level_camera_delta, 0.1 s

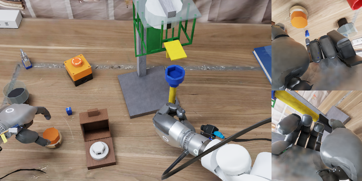R 90 781 525, 14 20 97, 99 4 -15, 18, tips -45 -146 237, -46 -176 237, -11 -127 172, 11 -127 167, 23 -134 139. L -279 799 464, 14 98 11, -15 -8 98, 66, tips -82 127 220, -81 208 221, -32 148 127, -13 150 125, 2 166 111. Camera 892, -2 80 61, 100 2 0

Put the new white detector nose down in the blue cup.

R500500500500500500482t500500500i500501500m500500500r500500500 L516498486509512512504i500501500m500500500
